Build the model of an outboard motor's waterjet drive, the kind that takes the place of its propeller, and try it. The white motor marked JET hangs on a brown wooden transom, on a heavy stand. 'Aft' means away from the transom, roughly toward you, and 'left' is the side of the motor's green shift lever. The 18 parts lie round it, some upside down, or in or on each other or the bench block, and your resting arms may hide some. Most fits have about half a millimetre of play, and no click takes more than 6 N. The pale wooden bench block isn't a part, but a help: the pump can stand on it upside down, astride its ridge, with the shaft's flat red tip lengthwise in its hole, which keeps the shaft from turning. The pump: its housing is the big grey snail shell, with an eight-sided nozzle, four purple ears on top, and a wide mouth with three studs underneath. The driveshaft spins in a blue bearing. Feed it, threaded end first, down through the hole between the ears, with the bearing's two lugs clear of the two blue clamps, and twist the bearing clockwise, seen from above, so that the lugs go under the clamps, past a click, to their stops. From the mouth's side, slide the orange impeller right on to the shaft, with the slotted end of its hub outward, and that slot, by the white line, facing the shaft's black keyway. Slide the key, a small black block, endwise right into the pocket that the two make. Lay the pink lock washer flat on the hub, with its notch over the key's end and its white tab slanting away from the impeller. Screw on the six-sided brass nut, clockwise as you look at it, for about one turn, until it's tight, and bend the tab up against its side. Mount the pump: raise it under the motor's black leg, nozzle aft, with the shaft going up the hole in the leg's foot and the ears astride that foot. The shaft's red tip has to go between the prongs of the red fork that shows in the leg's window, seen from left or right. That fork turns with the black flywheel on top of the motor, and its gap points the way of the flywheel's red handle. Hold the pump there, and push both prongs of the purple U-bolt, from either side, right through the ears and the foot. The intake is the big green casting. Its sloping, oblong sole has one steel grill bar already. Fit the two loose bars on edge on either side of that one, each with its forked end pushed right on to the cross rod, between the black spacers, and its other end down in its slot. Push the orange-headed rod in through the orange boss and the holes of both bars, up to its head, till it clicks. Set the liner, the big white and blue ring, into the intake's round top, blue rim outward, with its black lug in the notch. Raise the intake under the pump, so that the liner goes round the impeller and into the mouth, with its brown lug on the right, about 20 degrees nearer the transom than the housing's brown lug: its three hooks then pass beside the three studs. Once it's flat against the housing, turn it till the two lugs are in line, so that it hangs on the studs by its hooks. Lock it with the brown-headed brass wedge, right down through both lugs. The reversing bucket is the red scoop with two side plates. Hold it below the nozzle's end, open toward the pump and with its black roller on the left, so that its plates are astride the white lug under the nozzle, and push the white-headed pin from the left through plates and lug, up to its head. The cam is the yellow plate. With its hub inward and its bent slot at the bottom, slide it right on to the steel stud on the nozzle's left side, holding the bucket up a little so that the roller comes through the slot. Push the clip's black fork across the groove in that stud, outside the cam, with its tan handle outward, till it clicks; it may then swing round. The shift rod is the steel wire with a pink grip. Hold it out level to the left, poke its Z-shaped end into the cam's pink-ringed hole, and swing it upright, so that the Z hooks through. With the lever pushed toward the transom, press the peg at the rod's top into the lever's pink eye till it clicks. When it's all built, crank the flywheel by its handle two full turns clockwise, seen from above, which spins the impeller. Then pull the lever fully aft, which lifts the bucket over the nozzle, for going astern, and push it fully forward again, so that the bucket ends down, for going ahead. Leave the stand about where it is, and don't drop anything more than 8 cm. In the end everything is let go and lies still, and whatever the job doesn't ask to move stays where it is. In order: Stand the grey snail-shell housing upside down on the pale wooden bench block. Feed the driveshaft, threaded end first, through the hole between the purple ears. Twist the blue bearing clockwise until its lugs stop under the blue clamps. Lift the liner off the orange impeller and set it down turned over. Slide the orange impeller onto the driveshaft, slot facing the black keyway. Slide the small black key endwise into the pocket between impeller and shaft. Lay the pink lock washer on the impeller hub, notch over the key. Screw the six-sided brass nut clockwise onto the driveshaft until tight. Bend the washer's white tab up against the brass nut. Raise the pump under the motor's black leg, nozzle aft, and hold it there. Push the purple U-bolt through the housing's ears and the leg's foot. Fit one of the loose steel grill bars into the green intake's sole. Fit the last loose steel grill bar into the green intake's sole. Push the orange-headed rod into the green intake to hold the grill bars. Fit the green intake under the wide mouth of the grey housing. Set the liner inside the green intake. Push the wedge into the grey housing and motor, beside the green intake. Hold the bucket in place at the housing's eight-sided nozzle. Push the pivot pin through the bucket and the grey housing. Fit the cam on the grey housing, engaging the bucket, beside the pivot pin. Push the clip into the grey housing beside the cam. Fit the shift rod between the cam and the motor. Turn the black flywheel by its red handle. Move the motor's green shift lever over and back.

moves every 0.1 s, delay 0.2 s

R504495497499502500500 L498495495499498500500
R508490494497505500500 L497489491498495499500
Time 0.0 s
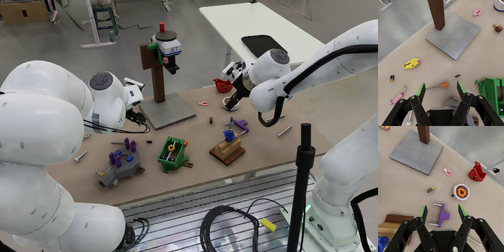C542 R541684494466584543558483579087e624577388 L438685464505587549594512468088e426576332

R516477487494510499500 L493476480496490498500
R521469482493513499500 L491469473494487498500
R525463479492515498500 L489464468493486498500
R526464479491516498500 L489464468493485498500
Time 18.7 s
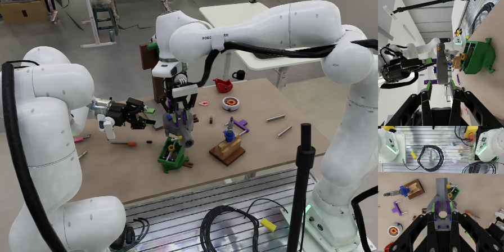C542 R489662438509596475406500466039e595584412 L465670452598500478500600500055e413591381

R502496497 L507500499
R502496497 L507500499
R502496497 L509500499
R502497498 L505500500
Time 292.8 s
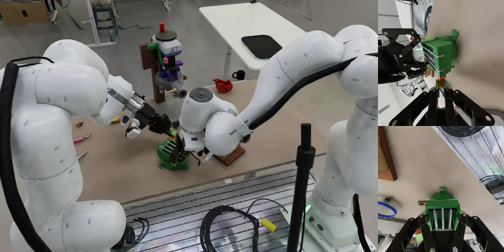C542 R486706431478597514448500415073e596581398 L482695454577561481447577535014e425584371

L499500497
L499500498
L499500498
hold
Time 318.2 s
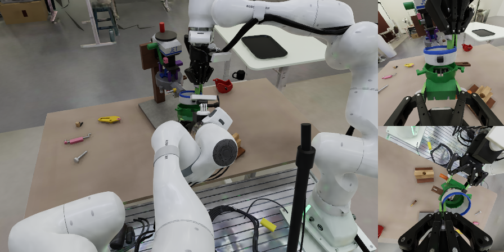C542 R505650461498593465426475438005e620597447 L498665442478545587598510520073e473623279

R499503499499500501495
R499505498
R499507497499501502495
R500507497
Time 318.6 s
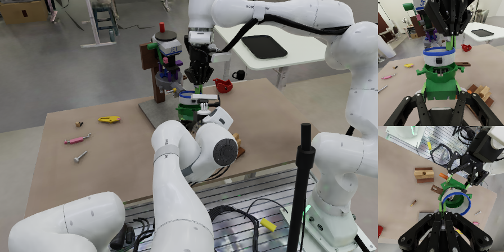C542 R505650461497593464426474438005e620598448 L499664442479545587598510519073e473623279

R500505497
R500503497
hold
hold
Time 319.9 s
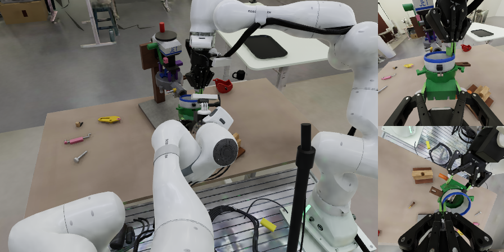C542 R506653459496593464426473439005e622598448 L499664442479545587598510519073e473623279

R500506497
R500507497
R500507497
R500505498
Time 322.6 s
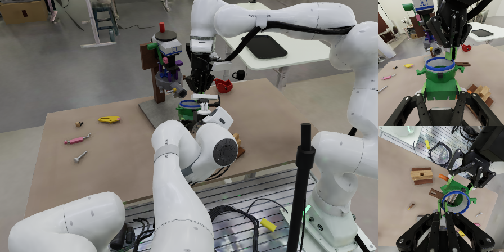C542 R506656459495593463425472440012e623598448 L499664442479545587598510519073e473623279

R503493505497504499500
R503498506495507499500
R504498507495507499500
R504500505496506499500
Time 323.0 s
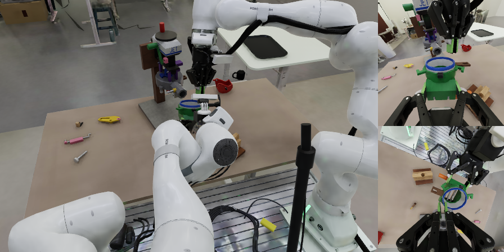C542 R507651461494592461422471444012e623598448 L499664442479545587598510519073e473623279

R503501503496506499500
R503502505496506500500
R503503506495507500500
R503503504496506499500
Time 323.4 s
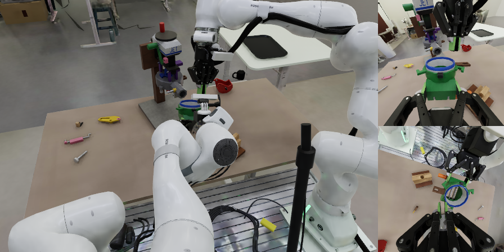C542 R508651464492589456417469453012e624599449 L499664442479545587598510519073e473623279

R500502501498503500500
hold
hold
hold
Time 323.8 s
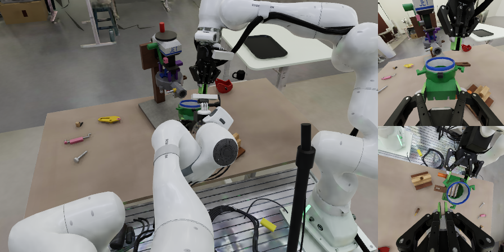C542 R509652465490587453414468460012e626600450 L499664442479545587598510519073e473623279

Le494488503
Le489475508
Le483464512
Le482464514
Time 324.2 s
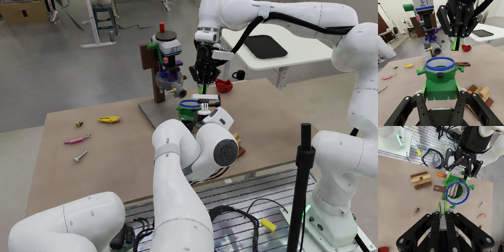C542 R509652465489587453414468460012e626600450 L499664442479544587598510519073e472621279

Le482469513
Le482471514
Le481471516
Le480471518
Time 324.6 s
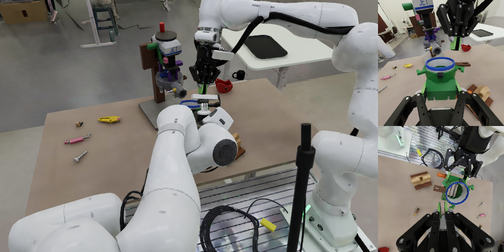C542 R509652465489587453414468460012e626600450 L499664442479545587598509518073e466608285

Le479472519
Le478474520
Le478476521
Le478477522
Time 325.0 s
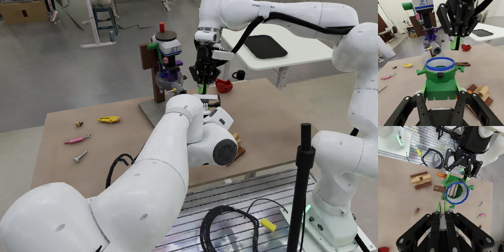C542 R509652465489587453414468460012e626600450 L499664442479545587598509518073e458597292

Le477478523
Le477480524
Le477481525
Le477483526
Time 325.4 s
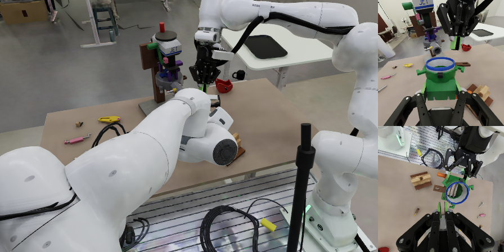C542 R509652465489587453414468460012e626600450 L499664442479545587598509519073e450588300

Le476484527
Le476486528
Le477488528
Le477489529
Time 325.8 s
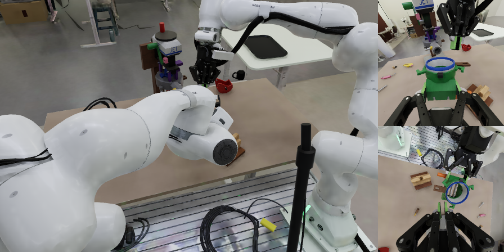C542 R509652465489587453414468460012e626600450 L499664442479545587598509519073e440582310

Le477491530
Le478493531
hold
hold
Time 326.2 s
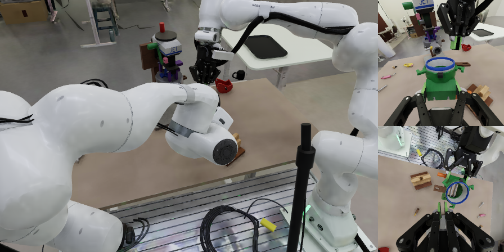C542 R509652465489587453414468460012e626600450 L499664442479545587598509519073e432578321

L500498501
hold
R503503506496507499500 L498506503502500501490
R505506512491513498500 L496513506503500500490
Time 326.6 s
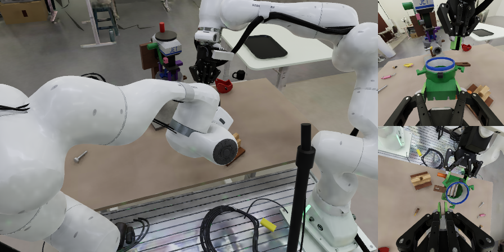C542 R509652465489587453414468460012e626600450 L499664442479545587598509519073e429577325

R506509515490514499500 L493525511504499500490
R503509512491512499500 L492530515504499500490
R501506508494509498500 L493527514504499500490
R501505509494509498500 L493526514504499500490
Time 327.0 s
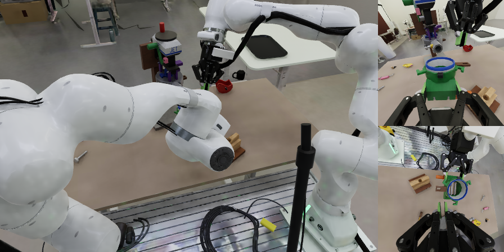C542 R511655470482582446408466479012e629602452 L497671445478542588598509520073e432577330

R501505511493510499500 L491524516506498500490
R501507511492510499500 L490529518506498500490
R502508511492510499500 L489529521506498500490
R500508511493510499500 L488524523507498499490
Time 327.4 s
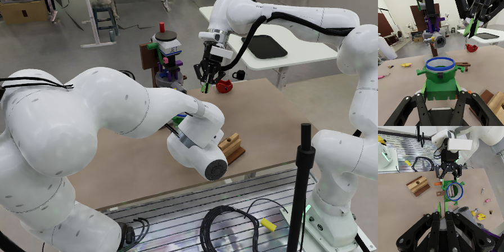C542 R512657474476577441406468496012e631604453 L492682451476536590597507523073e438577341

R500507512493510499500 L487521523507498499490
R500508512493510498500 L486518524508498500490
R499509513493510498500 L484513527509497500490
R499508512493509499500 L485510527508497500490
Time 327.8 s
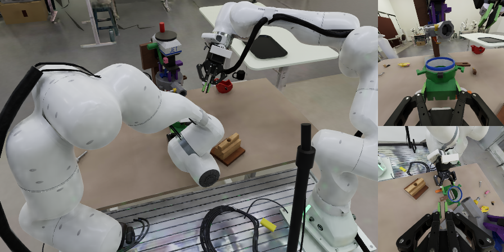C542 R512660479469572438406470513012e634607455 L487692460473527592596504526073e443581356

R499509514492511499500 L485506529507498500490
R498511516492512499500 L486500532507498500490
R498509513494509499500 L489499526506499500490
R497510513492510498500 L494501527503499500490
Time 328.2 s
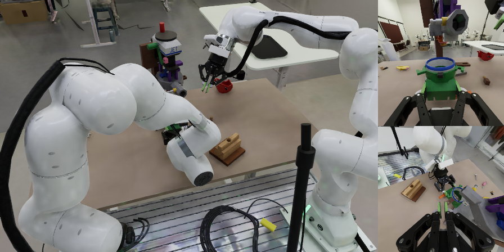C542 R512664485460566436408475531012e635609457 L480695471470517594595501530073e446586368

R496512518490514498500 L497499529
R496516523490515499500e506517511 L497498536
R496517523490515498500 L497502537
R494516523490514498500 L500503533
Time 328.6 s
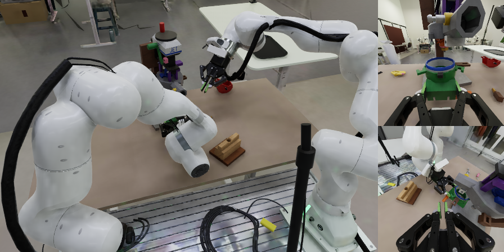C542 R511668492450559437415482550012e637613459 L477694483469513594595499532073e446589374

R493517524490514498500 L501502531
R492518525489515498500 L500501523
R491519526489515498500 L499501516e495507512
R491519526490515498500 L500502506e495504508
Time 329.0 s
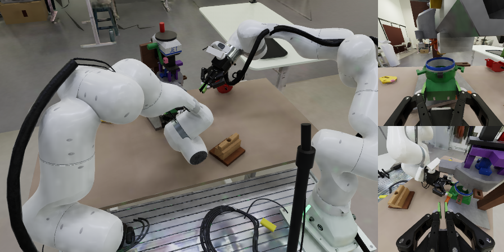C542 R509675502438552441429494570012e639619463 L476694497469513594595499532073e445593381

R490519527490514498500 L500501502
R489520527490514498500
R488520528490514498500 L502500499
R492513517494509499500
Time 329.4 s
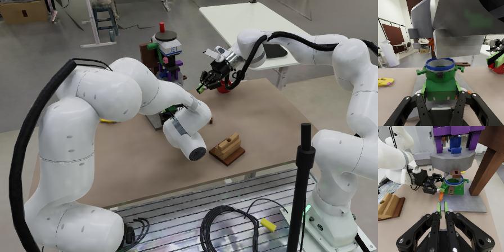C542 R506683514427545449446507584012e638624466 L476694500469513594595499532073e443594383

R492512516494508499500e497514506
R491513519492510498500e496515507
R491516518494509499500
R492515513496506499500
